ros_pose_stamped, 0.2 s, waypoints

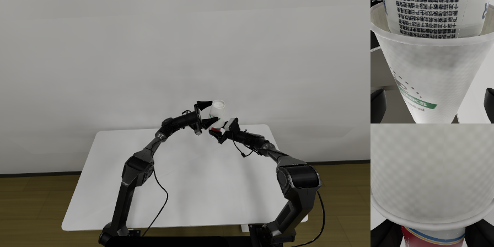R 460 -131 234, 60 76 -25, 78 -62 0, 57. L 461 -108 362, 9 -94 33, 100 8 -3, 98. Camera -62 19 923, 63 0 -78, -3 -100 -3
right_pose: {position: {x: 0.4596, y: -0.1308, z: 0.2341}, orientation: {x: -0.713, y: -0.343, z: -0.550, w: 0.267}}
right_gripper: {position: 0.0574}
left_pose: {position: {x: 0.4613, y: -0.1084, z: 0.3622}, orientation: {x: 0.384, y: 0.432, z: -0.558, w: 0.595}}
left_gripper: {position: 0.0980}

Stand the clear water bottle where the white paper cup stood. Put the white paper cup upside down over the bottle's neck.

right_pose: {position: {x: 0.4597, y: -0.1309, z: 0.2339}, orientation: {x: -0.713, y: -0.343, z: -0.550, w: 0.267}}
right_gripper: {position: 0.0532}
left_pose: {position: {x: 0.4645, y: -0.0710, z: 0.3838}, orientation: {x: 0.354, y: 0.440, z: -0.555, w: 0.610}}
left_gripper: {position: 0.0994}
